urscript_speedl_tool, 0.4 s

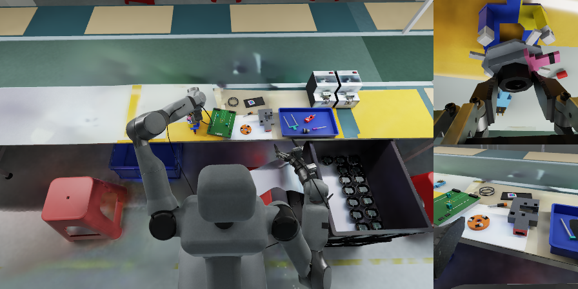R 342 1068 590, -29 23 93, 95 -1 30, 100. L -148 1171 835, -15 91 39, -96 -4 -26, 34. Camera 1257, 0 88 47, 100 0 0

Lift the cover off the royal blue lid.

speedl(in_tool([0.000, 0.000, 0.000, 0.00, 0.00, 0.00]), a=5) # right
rq_move(0) # right
speedl(in_tool([-0.004, 0.005, -0.006, 0.00, -0.01, 0.00]), a=5) # left
rq_move(210) # left
